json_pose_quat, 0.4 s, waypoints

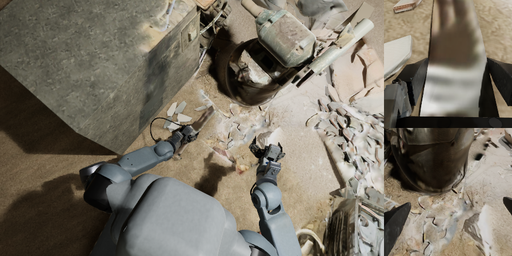R 420 -213 373, 81 12 -57, 15 -99 0, 101. L 400 123 14, 71 -25 -66, -31 -95 3, 65. Camera 115 6 1428, 20 9 -98, 42 -91 0
{"right": {"position": [0.420, -0.213, 0.373], "rotation": [0.035, -0.884, -0.066, -0.462], "gripper": 0.101}, "left": {"position": [0.400, 0.123, 0.014], "rotation": [0.078, 0.901, -0.138, 0.403], "gripper": 0.065}}

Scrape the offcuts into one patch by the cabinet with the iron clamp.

{"left": {"position": [0.433, 0.101, 0.025], "rotation": [0.048, 0.903, -0.062, 0.422], "gripper": 0.026}}
